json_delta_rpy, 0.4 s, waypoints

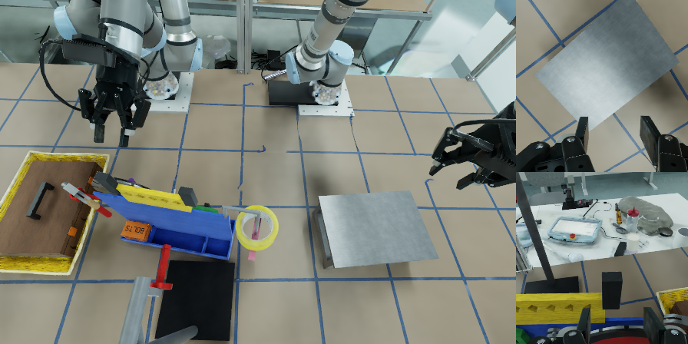R 556 -266 391, 80 -15 -58, -18 -98 0, 51. L 641 412 413, 0 0 -100, -57 -82 0, 49. Camera 860 13 813, -48 5 -87, 1 100 5

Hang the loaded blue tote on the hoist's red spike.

{"right": {"position": {"x": 0.0, "y": 0.0, "z": -0.1}}, "left": {"position": {"x": 56.8, "y": -140.5, "z": -26.2}, "rotation": {"roll": 4.6, "pitch": -16.0, "yaw": 4.5}, "grip": 0.58}}
